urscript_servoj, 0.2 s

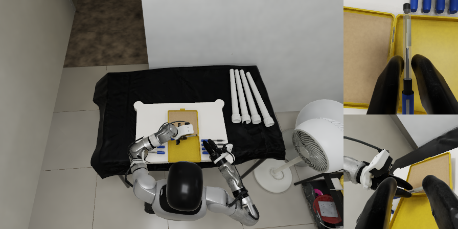R joints 17 -57 1 -39 89 8 5, 268 -118 203, 81 58 -1, 46 -65 -60, 28. L joints -63 32 -47 -1 -23 65 -45, 321 -13 116, 21 -52 -83, -97 -24 -9, 7. Camera -119 39 1155, 48 3 -88, 10 -100 2
servoj([0.2917, -0.9919, 0.0119, -0.6737, 1.5510, 0.1450, 0.0819]) # right
rq_move(153) # right
servoj([-1.0959, 0.5526, -0.8136, -0.0186, -0.4005, 1.1310, -0.7838]) # left
rq_move(228) # left

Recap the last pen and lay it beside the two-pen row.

servoj([0.2003, -0.8730, 0.1638, -0.6901, 1.5068, 0.1463, -0.0305]) # right
rq_move(150) # right
servoj([-0.9342, 0.5299, -0.4396, -0.2175, -0.5266, 1.2761, -0.6054]) # left
rq_move(255) # left
